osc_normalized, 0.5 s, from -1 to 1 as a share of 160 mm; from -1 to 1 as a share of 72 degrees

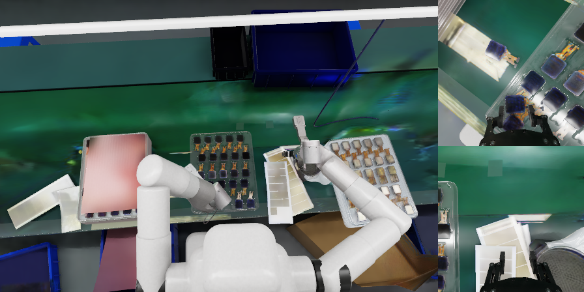R 472 -287 102, 34 1 -94, 1 -100 -1, 43. L 315 118 36, 20 30 -93, 64 -76 -10, 43. Camera 48 57 1271, 38 -2 -93, -5 -100 0

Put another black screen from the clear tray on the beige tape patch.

[0.000, 0.000, 0.000, 0.000, 0.000, 0.000, -0.21, -0.014, 0.005, -0.049, 0.000, 0.000, 0.000, -0.34]
